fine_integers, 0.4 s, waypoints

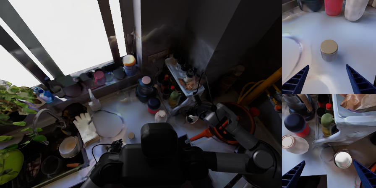R 349 -309 311, 57 17 -81, 30 -95 1, 103. L 193 174 77, 71 -49 -50, -56 -83 0, 81. Camera -88 41 1352, 48 0 -88, -5 -100 -2
34948,-30850,31110,-28763,-4441,-9482,10340,19250,17421,7681,23837,-7402,13740,8072

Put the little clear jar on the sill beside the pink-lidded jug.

34948,-30850,31110,-28763,-4441,-9482,10340,24819,13090,3511,23777,-7475,13715,8179
